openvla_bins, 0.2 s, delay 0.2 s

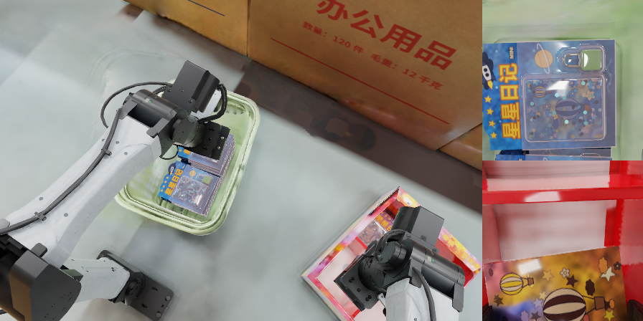R 233 229 617, 1 37 93, -76 60 -23, 66. L -85 -51 672, 12 3 99, 93 33 -12, 83. Camera 783, 0 -34 -94

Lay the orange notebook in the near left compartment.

128 134 142 127 127 128 146 128 132 139 128 128 128 216
